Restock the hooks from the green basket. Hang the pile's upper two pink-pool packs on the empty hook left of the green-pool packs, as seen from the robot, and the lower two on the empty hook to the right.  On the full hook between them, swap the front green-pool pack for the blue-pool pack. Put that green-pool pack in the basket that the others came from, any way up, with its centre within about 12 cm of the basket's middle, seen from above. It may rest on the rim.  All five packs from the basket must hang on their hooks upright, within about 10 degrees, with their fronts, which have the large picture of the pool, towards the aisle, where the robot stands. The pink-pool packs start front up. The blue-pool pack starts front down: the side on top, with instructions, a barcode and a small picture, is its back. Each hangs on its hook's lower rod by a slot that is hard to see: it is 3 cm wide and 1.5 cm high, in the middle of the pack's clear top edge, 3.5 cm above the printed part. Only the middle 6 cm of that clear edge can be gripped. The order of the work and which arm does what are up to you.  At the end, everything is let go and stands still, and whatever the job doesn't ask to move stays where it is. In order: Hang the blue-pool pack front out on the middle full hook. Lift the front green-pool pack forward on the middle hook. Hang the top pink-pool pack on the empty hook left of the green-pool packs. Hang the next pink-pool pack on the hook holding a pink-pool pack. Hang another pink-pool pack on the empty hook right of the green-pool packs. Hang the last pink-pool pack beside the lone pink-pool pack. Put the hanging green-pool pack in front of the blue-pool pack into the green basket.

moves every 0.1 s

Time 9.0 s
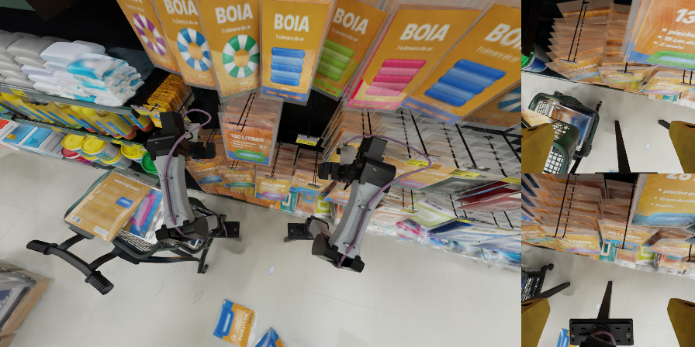C565 R574649318501590543600502493094 L440644346493586551600506503094

R493502499502496500500 L491501496501492500500
R486505497504491500500 L482501493502483499500
R478508497506486501494 L470502488504473499495
R471508499509482502494 L464499485506466499495
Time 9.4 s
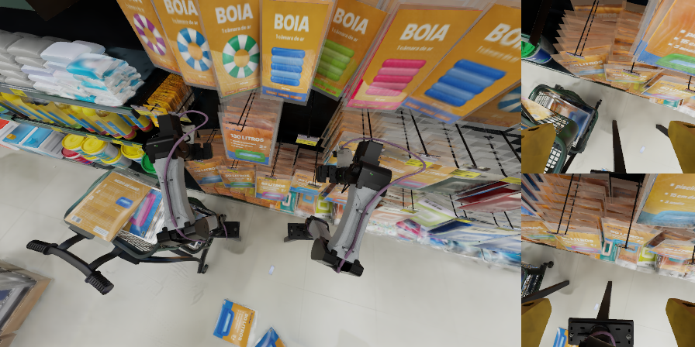C565 R571652316499590544600501500090 L435646344486586549598505518091

R466509506512480503494 L459499482508460499494
R463511512514478504500 L456499482510457498500
R460512520516479507495 L453501481511454498500
R459511525517480508500 L452501481512453499500
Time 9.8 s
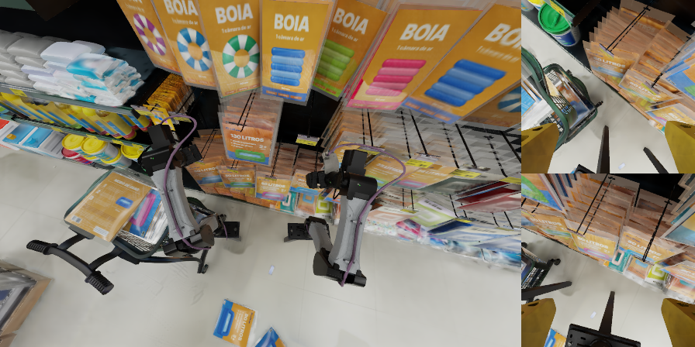C565 R561658318486585551598504520084 L422647338468583545583501556087

R457510529519483510495 L451501481513452499494
R455508531520485512500 L450500480514451500494
R454506528522488515495 L450501478514451501494
R453503527524490517500 L451501477515451501500
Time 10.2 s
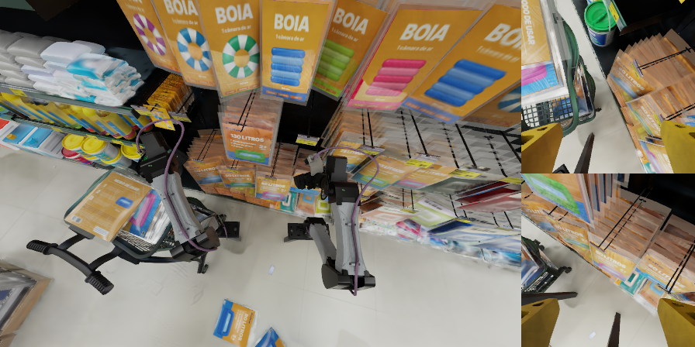C565 R550666323472577557593508536079 L409649333452580536553495585081

R455500522526492518495 L451502474516451502500
R457496519527492518500 L451502473516451503500
R462492517529493518495 L452503471517451504495
R466489516530494517500 L453503471517452505495
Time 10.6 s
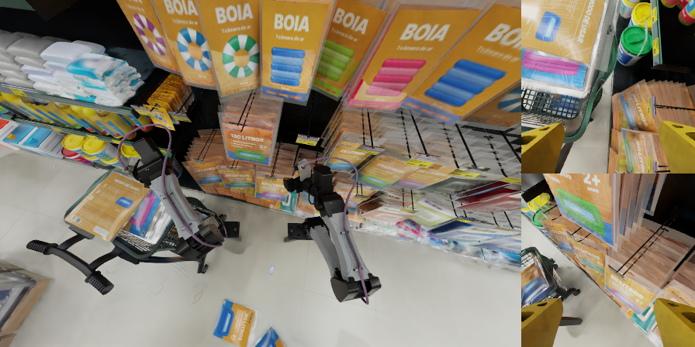C565 R536674327454557568587512548072 L392652324437576517503481598076

R471485517530495516495 L453506469517452506494
R475481518530496515500 L454508469517452506500
R481479522529498514500 L455509468517452507495
R484477523529499514500 L456509467517453508500
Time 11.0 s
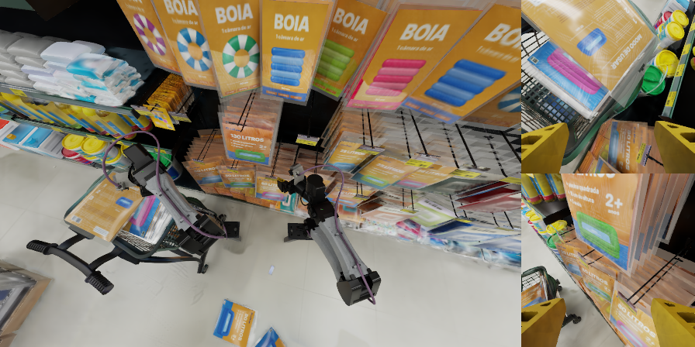C565 R528678331445536575582510556068 L378655315432573497460467586070

R488474527528500513494 L458510466516454510495
R490474530526500512494 L460510466516456510500
R493473529523501511494 L464510468514460511500
R495472527521501510500 L467509469513463511500
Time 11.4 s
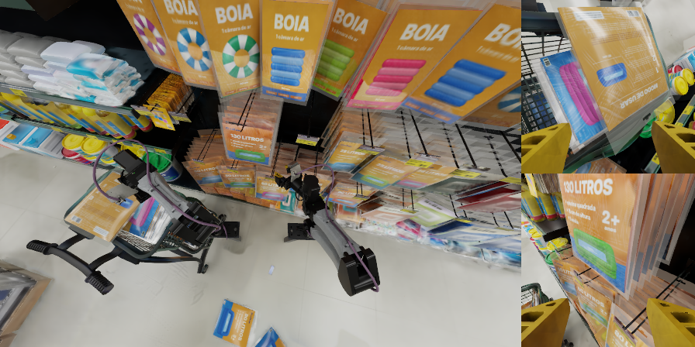C565 R525681340443522579582509557061 L366659305432570478433453557066

R498469517519501509500 L473508472511467511495
R499469509516500507500 L476507475510471510495
R499472502513499505500 L485504482507480507500
R499480500509499504500 L492502488503487505500
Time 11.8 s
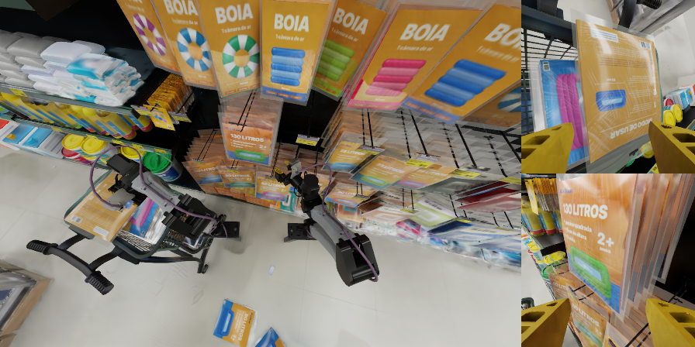C565 R525676344443511582582506556060 L359662300434568469425443534061

R499487499505499503500 L498499492501493503500
R499491499504499502500 L499500493499495502500
R499494499502499502500 L500500494498496501500
R499497499 L500501494498497501500
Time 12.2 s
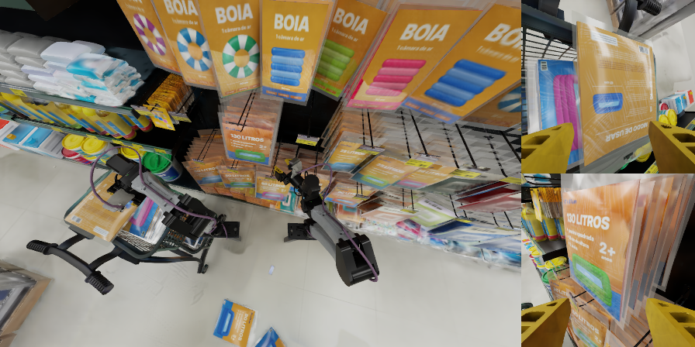C565 R524674344443507582582506557060 L358661299433567468426440531061

L500501494498497500500
L501502496
L501502497
L501502498
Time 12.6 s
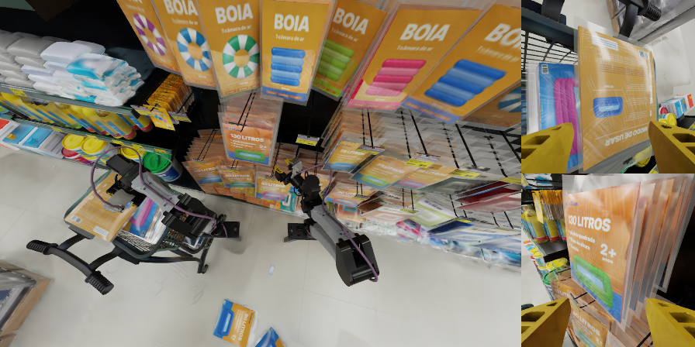C565 R524673344442506581582506557060 L358661298433566466426440529061

L501502499
L501502499
hold
hold
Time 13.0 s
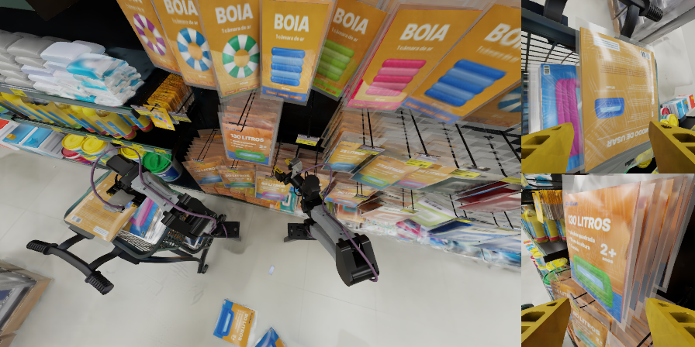C565 R524673344442506581582506557060 L358661298434566465425441530061

hold
hold
R499503510500499500493 L500509499501501503500
R499504520500498501493 L500519498503501507500
R497503531501496502490 L500528496505502511500
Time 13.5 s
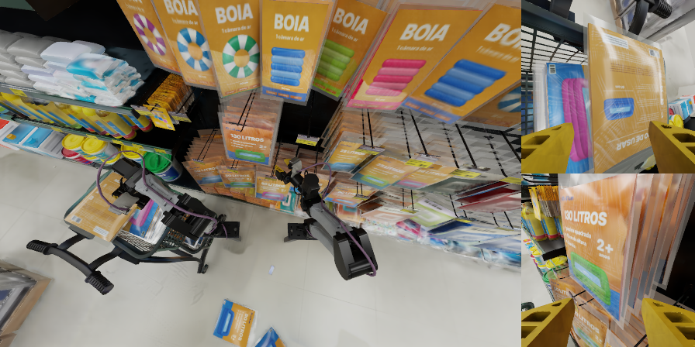C565 R525678347442510581582508557052 L360669296435567464424442530061

R495497538503494503493 L497523497507502517500
R492483543508493505490 L492519499510503522500
R491475546511492506493 L489518501511503525500
R486476540511491505493 L487519501512503527500
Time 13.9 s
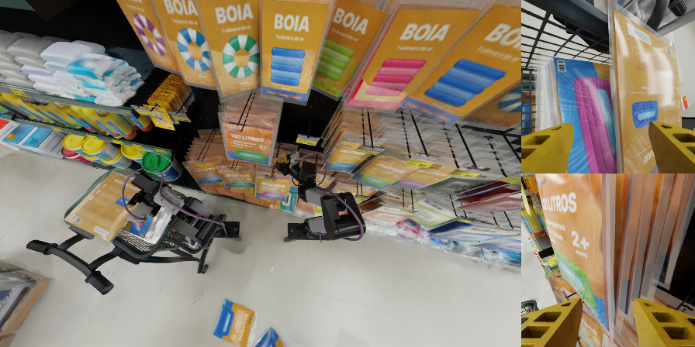C565 R524682360439511578579512560040 L362685292428561467431433528061

R483480533509490504500 L486517503513504528500
R479482525508490503500 L479510506514504530500
R478485522506490503500 L473504510514505530500
R477488515505492502500 L466497513513505528500
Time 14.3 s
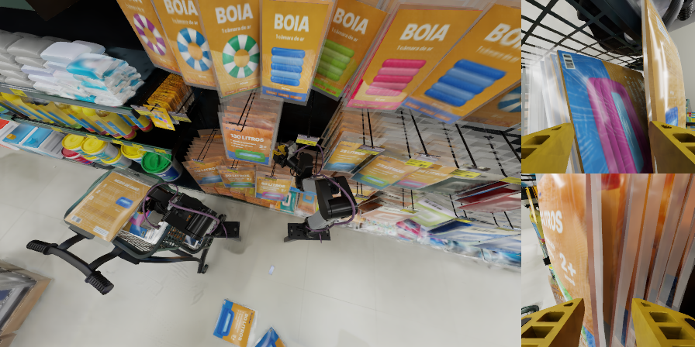C565 R519680369433506574574512567037 L361699289419551470442422524061

R475491509504493501500 L464489514512506528500
R474492505503494501500 L461475515511506525500
R475492507503495501500 L460469515509506521500
R479493508502496501500 L460465514508505518500
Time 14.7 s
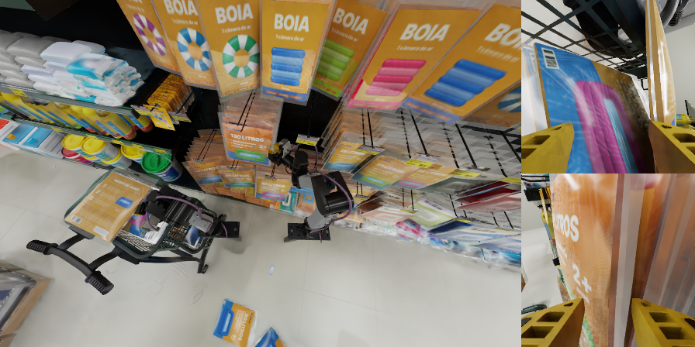C565 R512679370428504569569511572037 L352700289413541472453414519061

R483494508502498501500 L457468517507506515500
R488494503502498501500 L456472519506508512500
R490495499501498501500 L452473523508509511500
R489494491502496501500 L448472527509511511500
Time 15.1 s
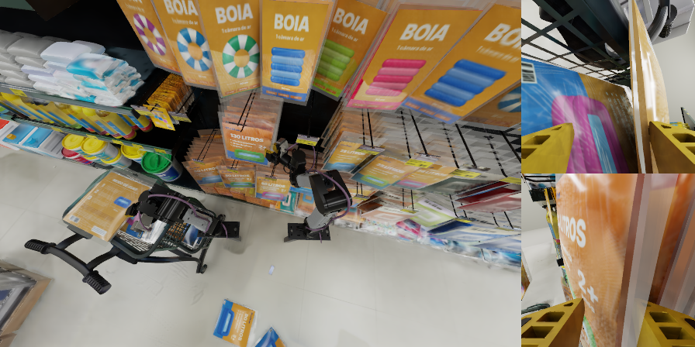C565 R509678370426504567567512573037 L342697288412536469457412519061

R487493484502494501500 L449474528509512510500
R486493482502491501500 L469478519507509509481
R486491482503489501500 L483481512505506509481
R487489490504486502500 L491479511505506510474
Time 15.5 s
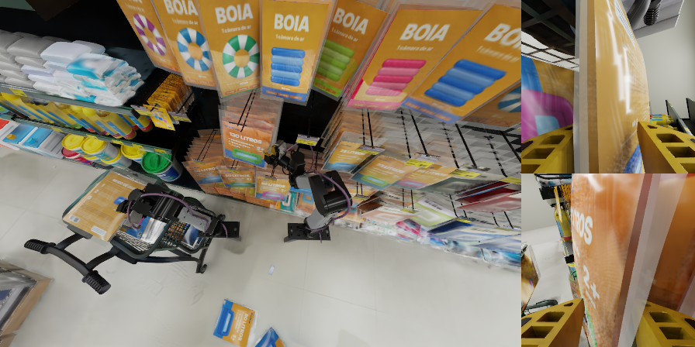C565 R506679367422505562563513577037 L334693292409533476463409516039

R486489497504484502500 L493476510506505512484
R486489503504482503494 L494473510506505514475
R486492508504482502494 L494467510507505517483
R490494505503486502481 L494466510507505517478
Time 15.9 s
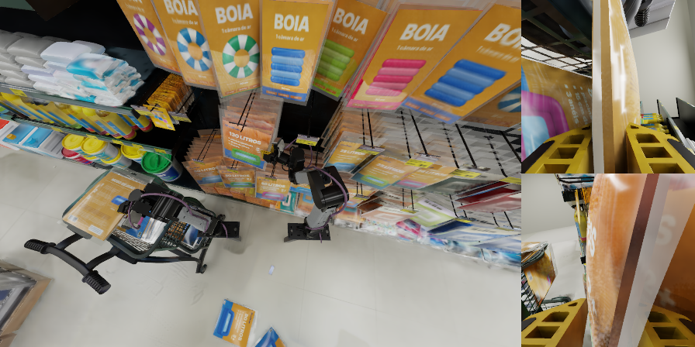C565 R503677367414502552552512585032 L333691292407529477468407515019

R492495500502491501484 L495471510506505515482
R494495498502494501481 L499473509505504512485
R496496501503497500486 L502473508504504510487
R496489500504498499483 L507467508504504510488
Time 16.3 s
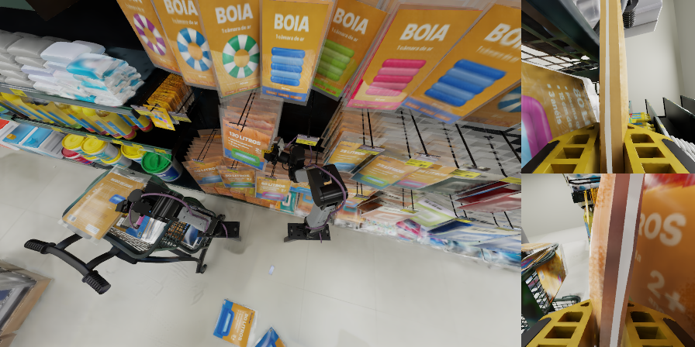C565 R502677367411501545545516588015 L333686293405522479475404512013

R496482499505498499485 L511458507505504512488
R495479492505497499485 L514450507505503513490
R493477485505496499486 L514444508506503515490
R492476477506495500490 L512441509506503516490
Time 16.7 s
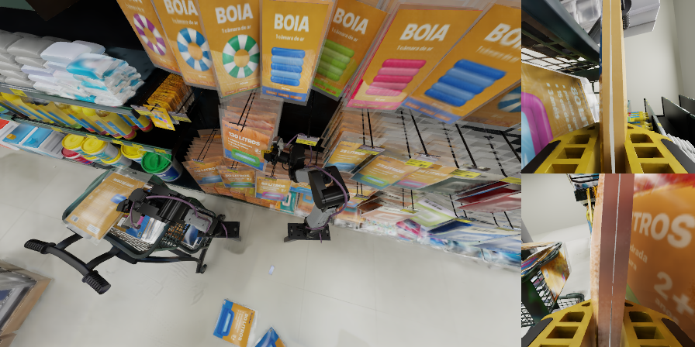C565 R502676365410503543543517589014 L337682293405522480475404512012

R492476471507494500490 L511437509507503518490
R491476467508493501490 L506441508507503519490
R490476464508492501490 L503445507508503519490
R489477462509493502490 L500447506508502519490
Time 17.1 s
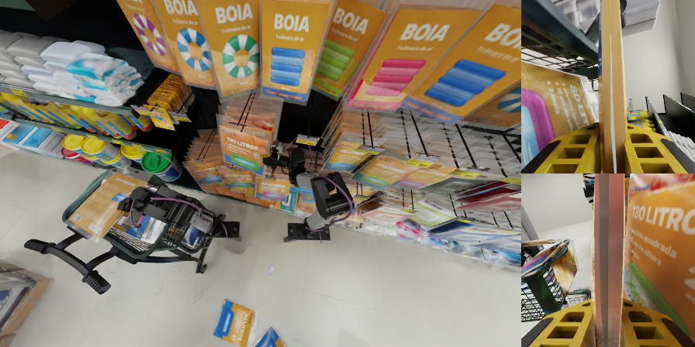C565 R500675358409505540540519590014 L340680293405523481474404513012

R489479461510494502490 L499447506509502520490
R490481465510496502490 L499447506509502520490
R490484466510495502490 L499447506509502520490
R491485472510494502490 L499449506509502519490
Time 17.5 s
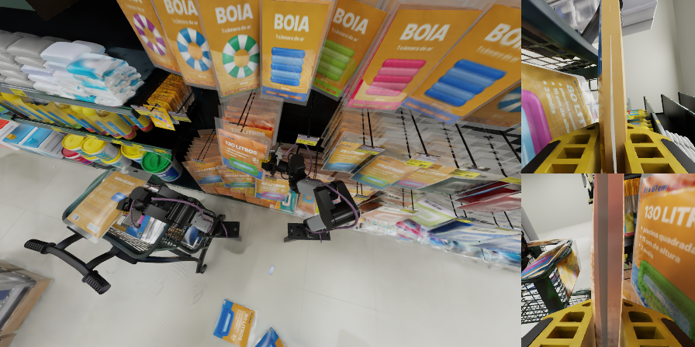C565 R499674350409504542542519589014 L340678294404521481476404513012

R491486477510493501490 L498454505508502518490
R492487481510492501490 L497462504507501516490
R494482487510494502490 L496470504506501513490
R497474495512497504490 L497475503505501511490
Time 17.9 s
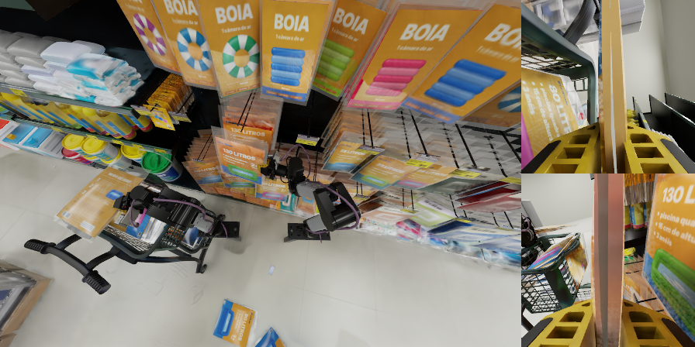C565 R497678345407508536537521591014 L340672294403515482483402510012

R498472498513499504490 L497479503504501509490
R498472498512499504490 L498483502504501507490
R498473498512499504490 L498489501503500505490
R499477499510499504490 L499495501502500503490
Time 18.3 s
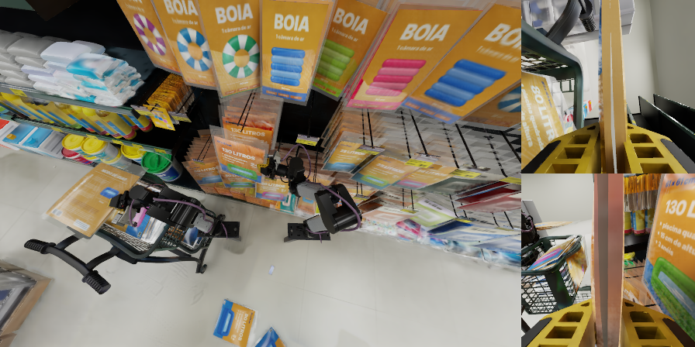C565 R497674344407504536536515592015 L340667295402508483491401507012

R499484501507499503490
R499490502504500502490 L500503500
R500495503 L500505500
R500499503 L500506500
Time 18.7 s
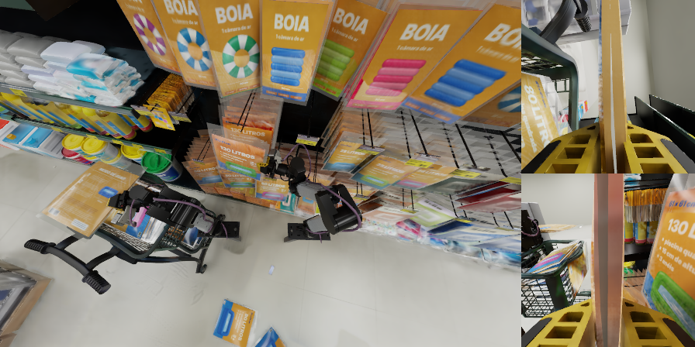C565 R496670344406500535534510593015 L340665295402506483493400506012

R500501503 L500506500
R500502502 L500506500
R500503502 L500505500
R500503502 L500505500
R500503502 L500505500
R500503502 L500505500
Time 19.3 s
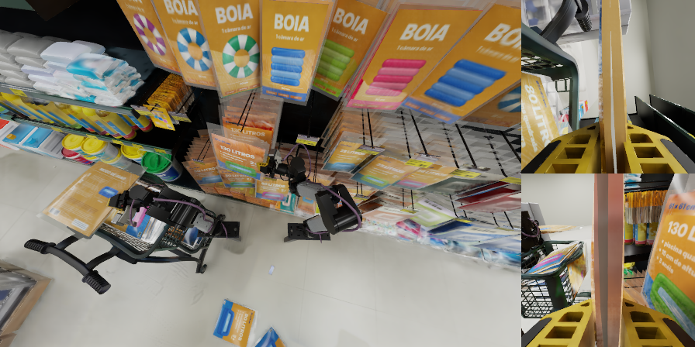C565 R496670344406499535534510593015 L340666295402506483493400506012

R500504502 L500504499
R500504501 L500503499
R501504501 L500502500
R501504501 L500502499
R500504501 L500502499
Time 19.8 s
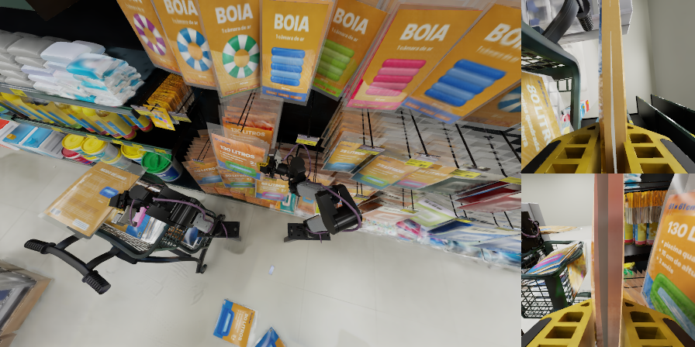C565 R496670345406499535534510593015 L340666295402507483492401506012

R500504501
R500504501
R500503501
R500503500
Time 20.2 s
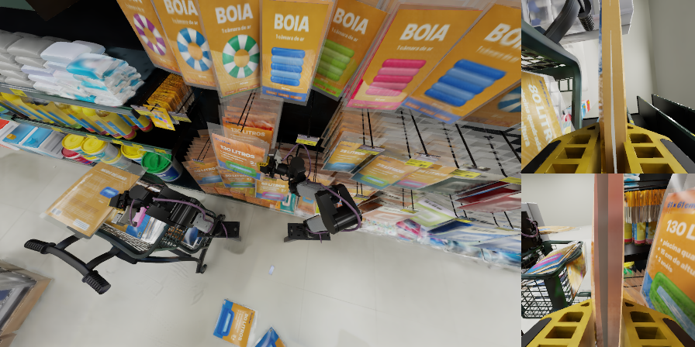C565 R496670345406500535535510593015 L339667295402508483491401506012

hold
hold
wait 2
R502498485500499499490 L507496507493505499490
R504496471500498498490 L513491514486509497490
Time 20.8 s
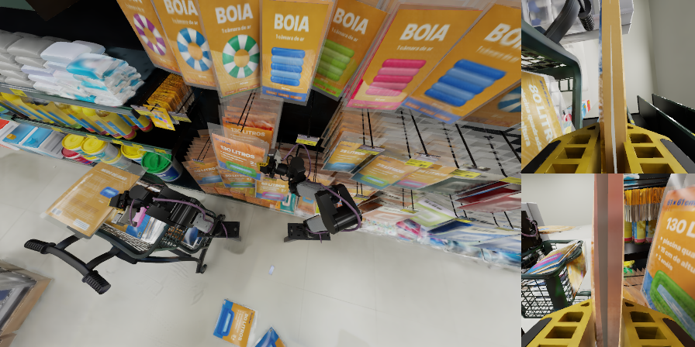C565 R497671344407501536535512593015 L340667295402508484490401508012

R511492454501495496490 L520487523477515496490
R516488443502492495490 L525484530472519496490
R523485443503489494490 L527487538467524496490
R529488444502486492490 L527495541464526494490
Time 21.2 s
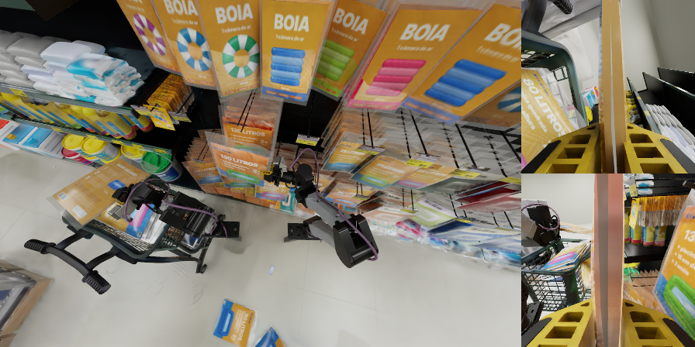C565 R502662329405500530530506595015 L346660304400508499492405532012

R533495449498487491490 L527504545462528490490
R533500452495487491490 L528511548461530488490
R527501455493488493490 L528514550462531485490
R522498456493488495490 L527511551465533484490
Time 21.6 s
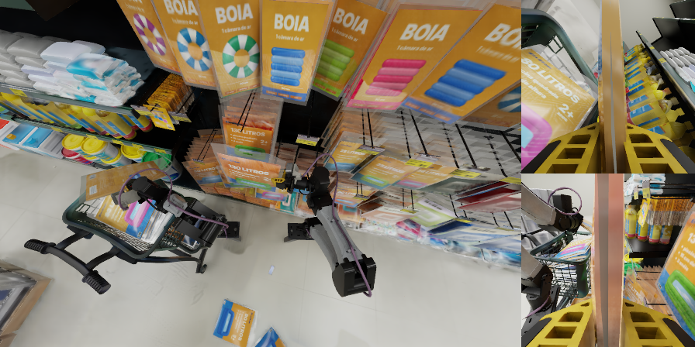C565 R513658318404506527527502596015 L354663318405524522495422563012

R514500464494489497490 L531510549469533481490
R507503471494490499490 L535512545472533477490
R502506480494491500490 L541519539475530472490
R499505484495492501490 L546527533477528467490
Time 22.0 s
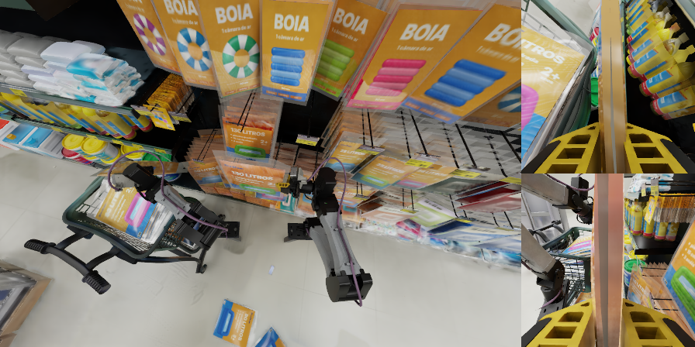C565 R516657313403508523524503597015 L363663333422548540504439579012

R499504487496493501490 L552538526478525461490
R499502488497494501490 L558546519478522457490
R499503489496494501490 L566548510478519454490
R499502490497494501490 L572546504479517452490
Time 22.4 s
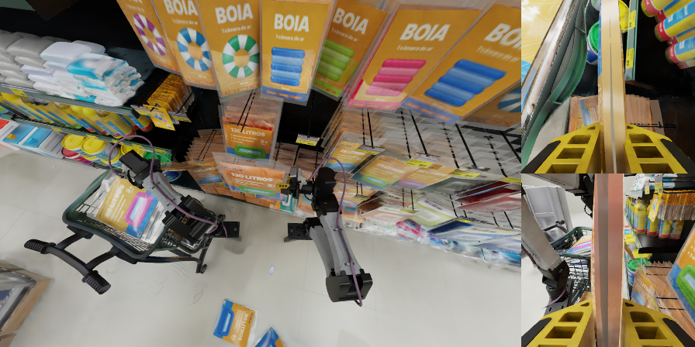C565 R516657312403509521521505598015 L375671342452577542501453588012

R499501492498496501490 L578542498480514451490
R500501495 L583539494481511449490
R500500497 L591536489481509447490
L597532485481508445490
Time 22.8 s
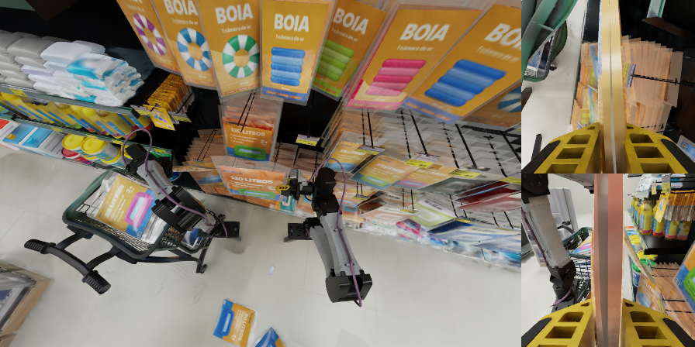C565 R516657310402508517518505598015 L392681345489594533495466594012

L604526482481507444490
R500502501 L610519479482506443490
R500502501 L613509478483504442490
R500502501 L615502477483502440490
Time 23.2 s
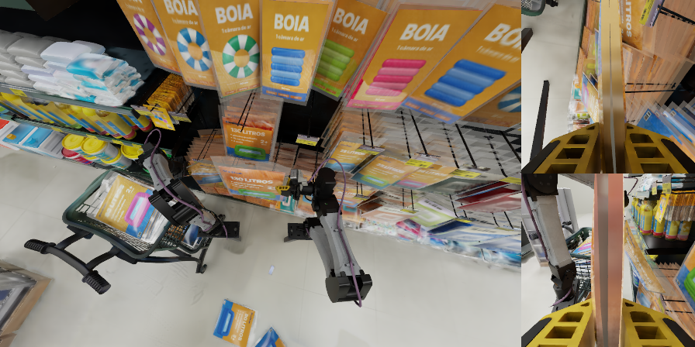C565 R516657310402508517518505598015 L415686346526594524492477597013

R500502501 L612496476481499439490
R500502501 L610489474479497438490
R500502501 L599478476479494441490
R500502501 L589470478478492444490
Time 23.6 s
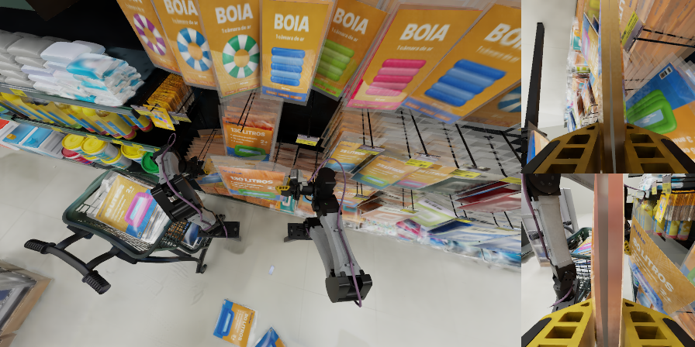C565 R516657310402508517518506598015 L438687346558580517488488599013

R501502501 L574467481478492449490
R501501502 L563468483477493453490
L548478487478496461490
L537486490479500468490
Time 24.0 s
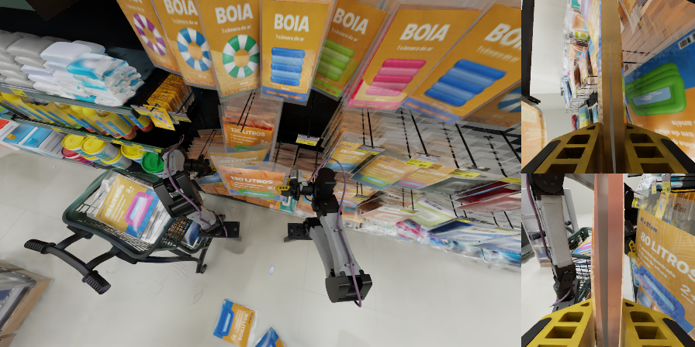C565 R516657310402508517518506598015 L449686348574566513486497599013

L530489492482502473490
L526488493484503477490
L526485490486503478490
L525484489486503478490
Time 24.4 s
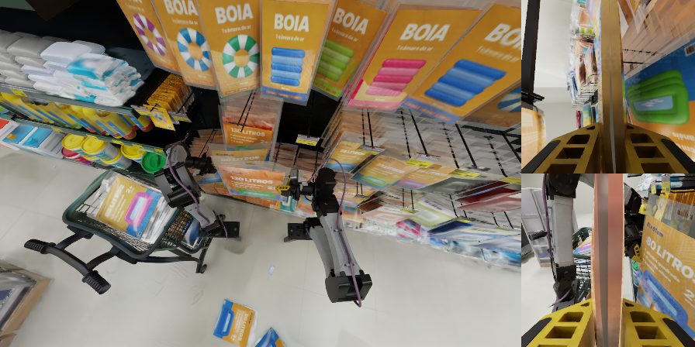C565 R516657310402508518518506598015 L450690352576564507491501600013

L525482484485501478490
L524480481485499479490
L525477478485498479490
L525476478485498479490
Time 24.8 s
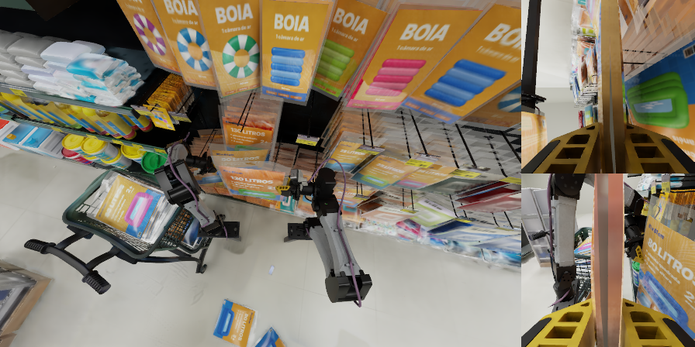C565 R516657310402508518518506598015 L450691353576564505493500600013

L525476478485498479490
L525476478485498479490
L524477478484497479490
L522478478484497480490
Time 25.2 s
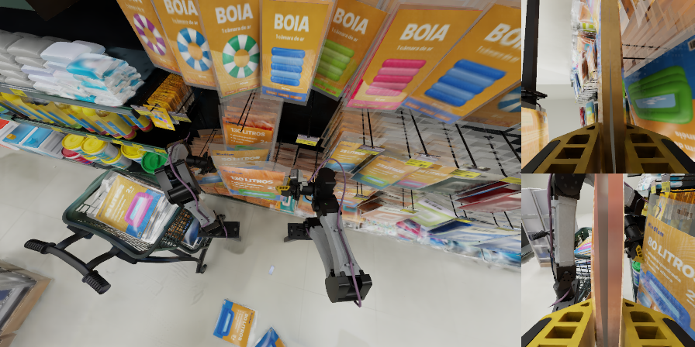C565 R516657310402508518518506598015 L452689353579561505494500600013

L519480479484497482490
L516483480485497485490
L513485482485498488490
L511488483487498491490
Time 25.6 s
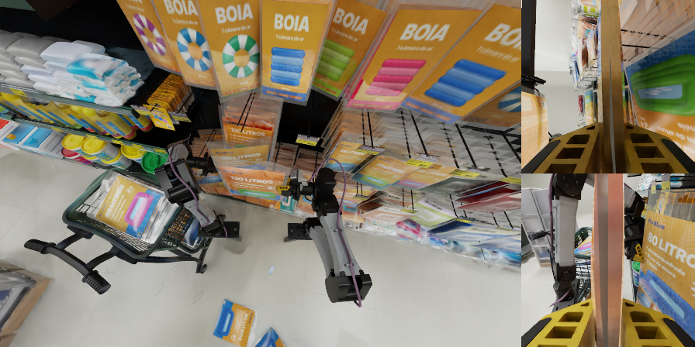C565 R516657310402508518518506598015 L455687351584554503493505600013

L508491485488499493490
L506493487490499495490
L504494489492500497490
L503496491493500498490
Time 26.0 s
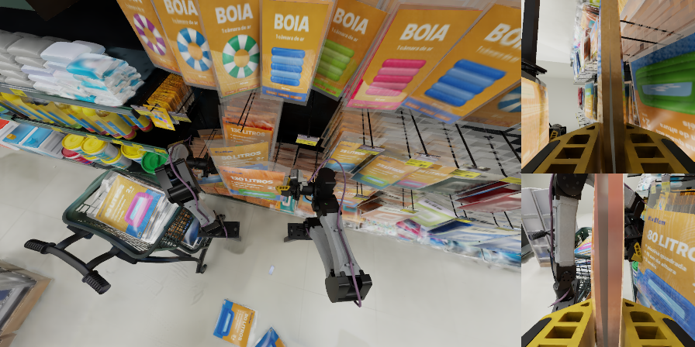C565 R516657310402508518518506598015 L456685349587550501492512599013

L502498494495500499490
L500499496
L500500498
hold
